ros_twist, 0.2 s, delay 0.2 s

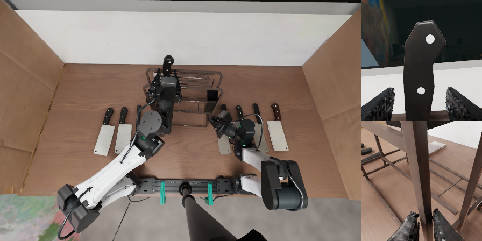R 312 -124 136, 65 72 -26, 74 -67 0, 11. L 335 77 461, 96 -7 27, -4 -100 -9, 49. Camera -8 39 895, 38 -1 -93, 0 -100 1

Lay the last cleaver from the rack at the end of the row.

right_twist: {linear: {x: 0.000, y: 0.000, z: 0.000}, angular: {x: 0.00, y: 0.00, z: 0.00}}
right_gripper: {position: 0.000}
left_twist: {linear: {x: 0.012, y: -0.002, z: -0.003}, angular: {x: 0.02, y: 0.00, z: -0.01}}
left_gripper: {position: 0.042}
